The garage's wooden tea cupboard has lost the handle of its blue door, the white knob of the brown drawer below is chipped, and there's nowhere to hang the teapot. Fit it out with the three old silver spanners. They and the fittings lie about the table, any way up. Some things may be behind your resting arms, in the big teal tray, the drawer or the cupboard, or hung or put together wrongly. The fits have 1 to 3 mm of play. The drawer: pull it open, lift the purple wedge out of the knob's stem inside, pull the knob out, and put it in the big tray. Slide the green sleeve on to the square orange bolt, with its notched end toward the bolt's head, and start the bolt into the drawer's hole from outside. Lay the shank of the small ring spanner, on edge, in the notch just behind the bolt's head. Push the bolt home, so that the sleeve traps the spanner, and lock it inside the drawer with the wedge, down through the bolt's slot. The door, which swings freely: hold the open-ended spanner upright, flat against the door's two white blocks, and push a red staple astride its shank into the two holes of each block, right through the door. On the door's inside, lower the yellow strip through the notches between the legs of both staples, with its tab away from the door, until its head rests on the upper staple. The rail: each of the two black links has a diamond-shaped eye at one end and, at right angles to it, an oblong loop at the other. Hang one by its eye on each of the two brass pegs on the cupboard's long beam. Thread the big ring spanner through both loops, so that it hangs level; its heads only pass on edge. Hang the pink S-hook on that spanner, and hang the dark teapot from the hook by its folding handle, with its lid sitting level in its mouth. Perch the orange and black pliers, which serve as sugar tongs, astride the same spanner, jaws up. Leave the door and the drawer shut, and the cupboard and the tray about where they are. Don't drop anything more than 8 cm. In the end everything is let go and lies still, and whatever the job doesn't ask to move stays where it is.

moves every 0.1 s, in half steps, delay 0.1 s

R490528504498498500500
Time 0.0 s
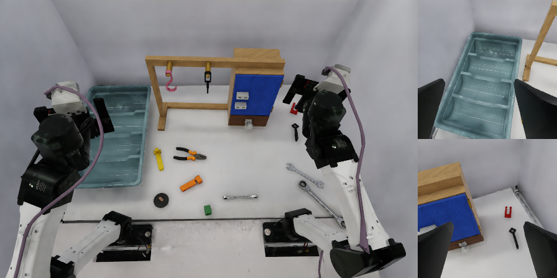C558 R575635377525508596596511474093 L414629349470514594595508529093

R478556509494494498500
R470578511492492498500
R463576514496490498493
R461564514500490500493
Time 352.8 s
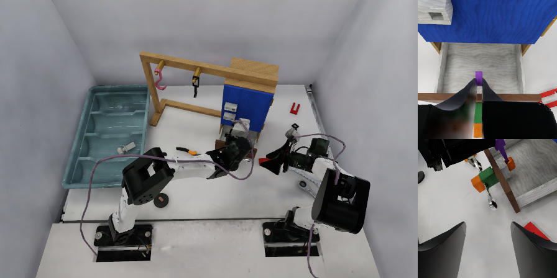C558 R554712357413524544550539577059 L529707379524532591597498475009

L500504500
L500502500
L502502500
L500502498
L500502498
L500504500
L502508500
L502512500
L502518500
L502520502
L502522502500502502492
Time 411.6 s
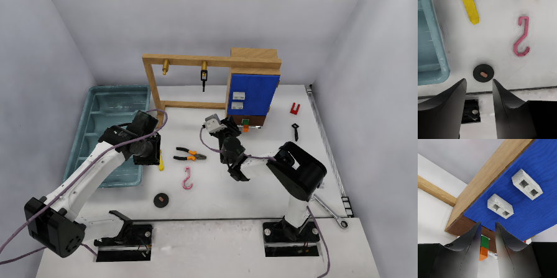C558 R518691394493493600578437501019 L448694344507591541600493498035

R458480500504504534505 L440450507538504508500
R454474500504504538500 L436440505540504508500
R454468500506504542500 L434436507542504508500
R458470502506504538500 L442446509536502508500
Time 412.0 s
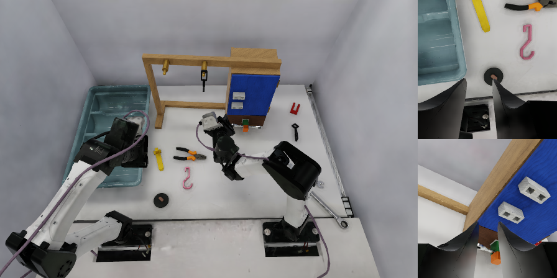C558 R512688394495490599587450499025 L440686342508583556600493496035

R452468500506504544507 L463462512528504507500
R448466498506504548507 L485478517516506507500
R438460499508504554508 L493492520508504506500
R436458497508502554500 L495494522506502506500
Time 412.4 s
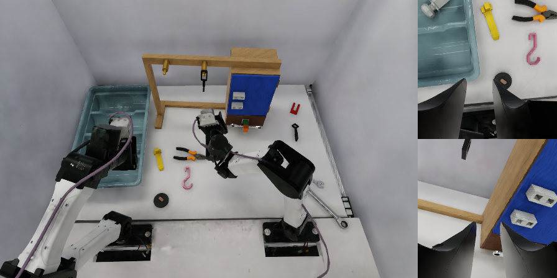C558 R504684394498486599595468497032 L435681340507575565600495495035

R454470498506502542500 L497492520508502504500
R464474502504502536500 L497492520508502502500
R468476505503504532500 L497490520508502502500
R466476508503502530500 L497490520508500502500
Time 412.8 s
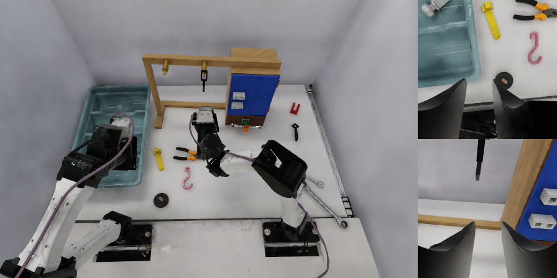C558 R498680394502483598599488496034 L434681340507576565600496494035

R470480511503502522500 L497490520508500502500
R483488513501500512500 L497490520508500502500
R489490517500500506500 L497490520508500502500
R493492520 L497490520508500502500
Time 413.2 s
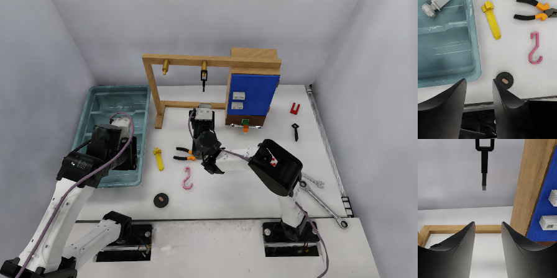C558 R494677396505481598600499495034 L434681340506576565600497494035

R491492522 L497490520508500502500
R491494524498500500500 L499490518508500502500
R493498522 L499492514506500502500
R493502516 L500494510
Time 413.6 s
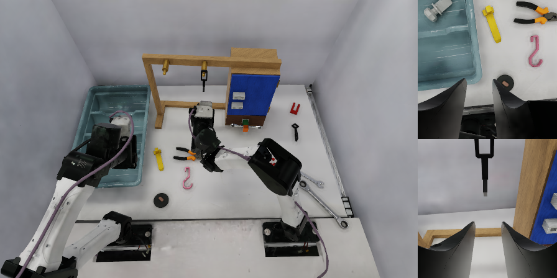C558 R494675397506480598600503494034 L434681342506575566600497494035

R491504512496498494500 L500496506
R490504510496498494500 L500496504
R488502509498498494500 L500496502
R490502508498498494500 L500496502
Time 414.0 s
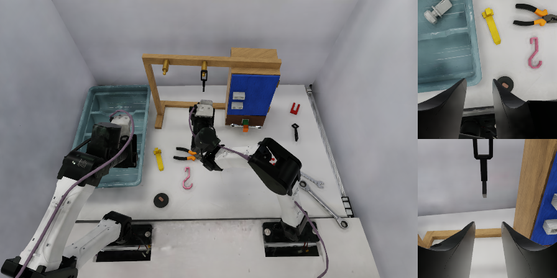C558 R494676398506480598600503494034 L434680343507574567600497494035

R490502508498498494500 L500496502
R490500508498498494500 L500496502
R490500508498498494500
R492500508498498494500 L500496502
R492500508498498494500
R490500508498498494500
R492500508498498494500
R492500508498498494500
R490500508498498494500 L498498502
R490500508498498494500
R492500508498498494500
R492500508498498494500
R492500508498498494500
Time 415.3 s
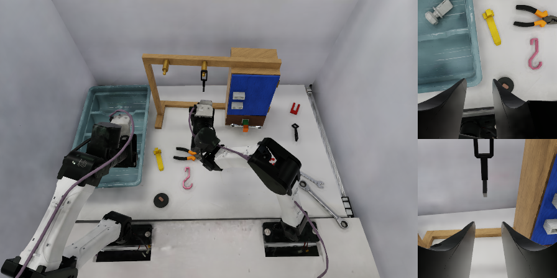C558 R494676398506481598600503494034 L434680343506574567600497494035

R492500508498498494500
R490500508498498494500
R492500508
R494502504
R496504502
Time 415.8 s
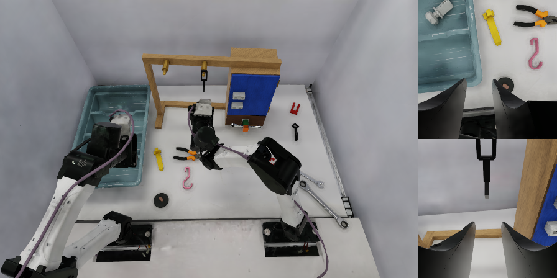C558 R494675399506481598600502494034 L434680343506574567600497494035

R496502502
R496502502
R497500518498500498494
R497496530498500498494
R498494538498500500495
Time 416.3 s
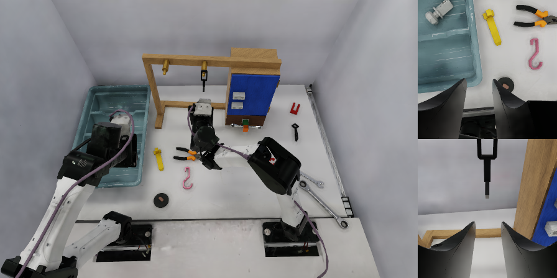C558 R493675400506481598600502494031 L434680343506574567600497494035

R498498534
R495502526
R493504520
R493502518
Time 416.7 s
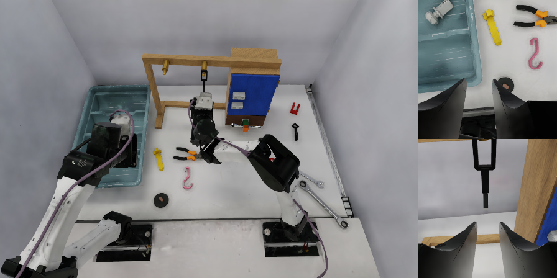C558 R494674405507481598600503493029 L434680343506574567600497494035

R495498520
R497498522
R497498518
R497502512
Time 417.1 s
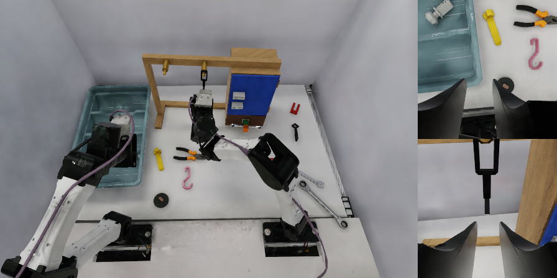C558 R494674408507481598600502494029 L434680343506574567600497494035

R494502504
R494502502
R494502502
R494500502
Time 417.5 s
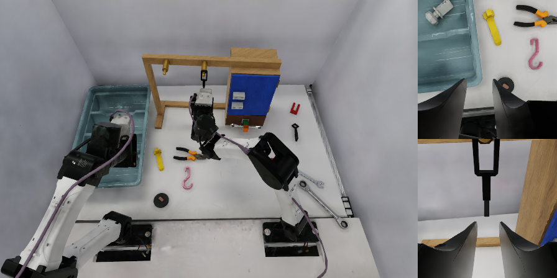C558 R494674409506482598600502494029 L434680343506574567600497494035

R494500502
R496500502
R496500502
R496500500
R496500500
R496500502
R496500502
R496500502
R496500500
R496500502
R496500500
R496500500
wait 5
R498500506
R499498512
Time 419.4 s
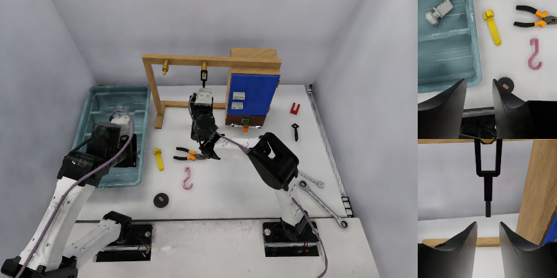C558 R494674409506482598600502494029 L434680343506574567600497494035

R501498518
R503498516
R507498516
R505498516
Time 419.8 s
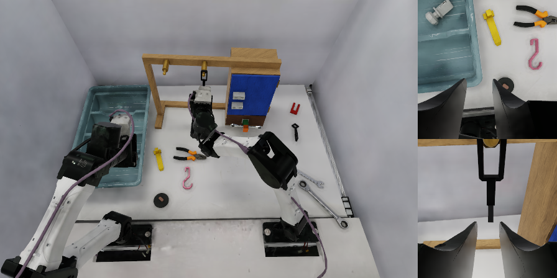C558 R493674411506482598600502495029 L434680343506574567600497494035

R503498514
R502498510
R504500506
R504502502
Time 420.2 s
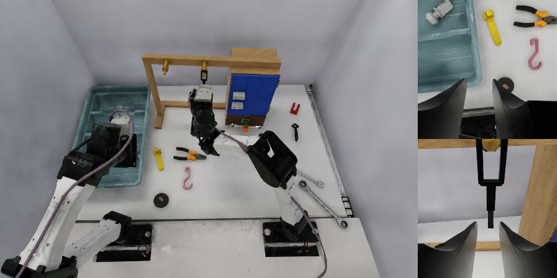C558 R493673412506482598600502495029 L434680343506574567600497494035

R504500502
R504500502
R504500502
R504500502
R504500502
R504500502
R504500502
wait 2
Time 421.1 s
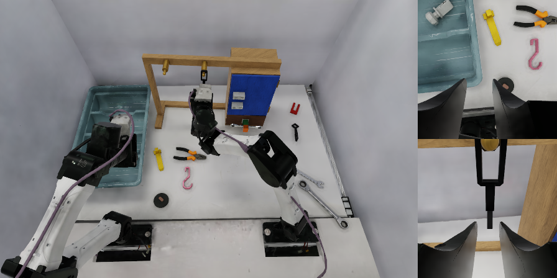C558 R494673413506482598600502494029 L434680343506574567600497494035

hold
hold
R500500498500502500471
R500500498500502500471
R500500498500502500481
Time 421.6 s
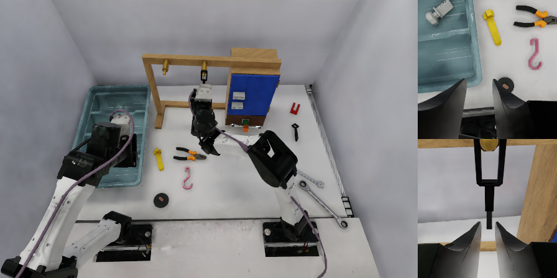C558 R494673413506482598600502494012 L434680343506574567600497494035

R500500498500502500495
R500500498500502500495
R500500498500502500495
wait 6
R502492500
R502488500
R502484500
R502478496
R502474494
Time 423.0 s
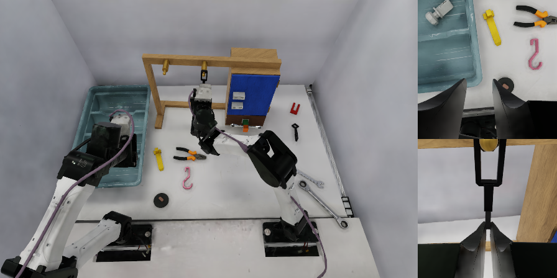C558 R494673413507482598600502493006 L434680343506574567600497494035

R500474494
R501474488
R501474484
R503474482
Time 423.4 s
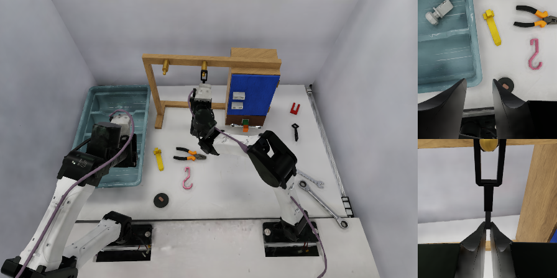C558 R494673413507483598600502493006 L434680343506574567600497494035

R501474476
R501474470
R501474468
R500474464
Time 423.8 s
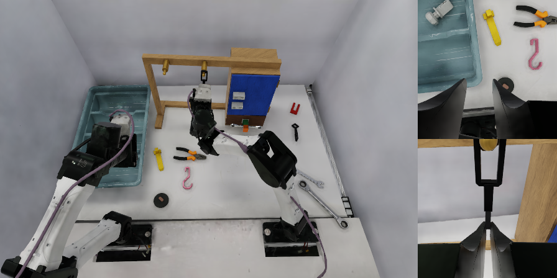C558 R494673412508483598600501492006 L434680343506574567600497494035

R504474464
R504474466
R505474470
R501476474504494502494
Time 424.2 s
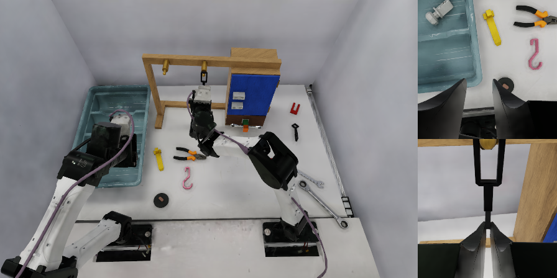C558 R494673410509483598600501491006 L434680343506574567600497494035

R501476476504494502494
R503476480
R503476480
R503476480
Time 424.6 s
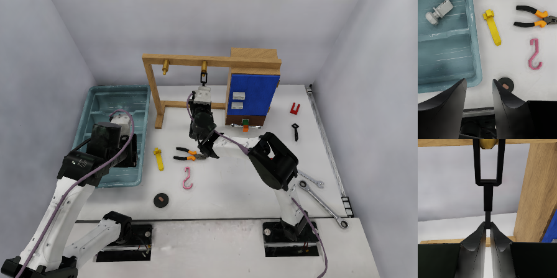C558 R494673409509483598600501491006 L434680343506574567600497494035

R503476482
R503476482
R501476482
R503476482
R503476482
R501476482
R501476482
R503476482
R503476482
R503476482
R501476482
R503476482
R501476484
R501478488
R501476488
